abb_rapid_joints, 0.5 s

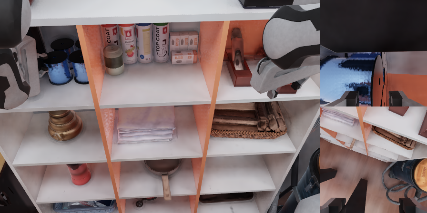R joints 2 -36 -3 -160 -5 128 28, 350 -318 499, 8 -4 -100, 33 -94 6, 58. L joints -21 31 37 -120 -126 112 96, 666 362 397, 79 -56 -25, 20 -15 97, 34. Camera -141 10 907, 74 -4 -67, -6 -100 -1
T_ROB_R: MoveAbsJ [1.8,-35.9,-2.7,-159.7,-4.8,128.0,28.3], vmax, fine, tool0;
T_ROB_R: g_MoveTo 57.6;
T_ROB_L: MoveAbsJ [-20.9,31.4,37.1,-120.2,-125.6,112.1,96.0], vmax, fine, tool0;
T_ROB_L: g_MoveTo 33.5;

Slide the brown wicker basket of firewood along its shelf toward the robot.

T_ROB_R: MoveAbsJ [2.2,-23.1,-5.7,-163.7,-10.1,147.2,18.2], vmax, fine, tool0;
T_ROB_R: g_MoveTo 63.3;
T_ROB_L: MoveAbsJ [-21.1,31.1,37.3,-120.2,-125.6,112.1,96.0], vmax, fine, tool0;
T_ROB_L: g_MoveTo 32.9;
